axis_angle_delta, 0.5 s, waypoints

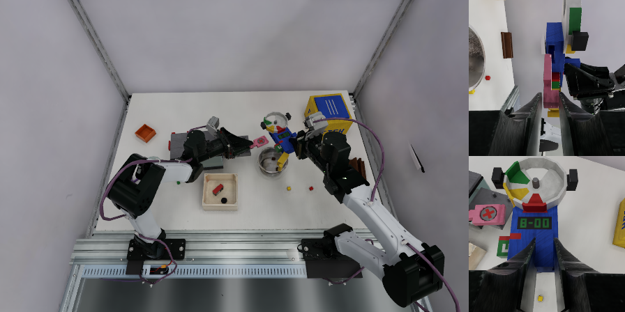R 313 -171 253, 88 42 -24, 43 -90 -1, 16. L 319 -20 213, 44 -90 -2, 2 -2 100, 17. Camera -177 15 966, 51 2 -86, 0 -100 -2

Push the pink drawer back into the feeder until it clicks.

right position: -0.2 0.2 0.0; rotation: -0.47 0.58 -0.67 0.1; gripper: 0.0
left position: -0.1 -0.1 0.3; rotation: -0.15 -0.82 -0.56 1.1; gripper: 0.0
